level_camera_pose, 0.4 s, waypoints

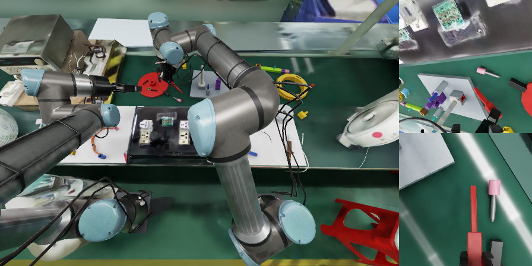R -163 665 584, -3 100 -4, -53 -5 -85, 14. L -271 527 423, 66 62 43, -75 49 45, 30. Camera 753, 0 93 38, 100 0 0
R459666396497600496447495415014 L432632356566562543425549545030

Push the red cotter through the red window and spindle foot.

R472681405537593495484501401000 L432632356566562543425549545031
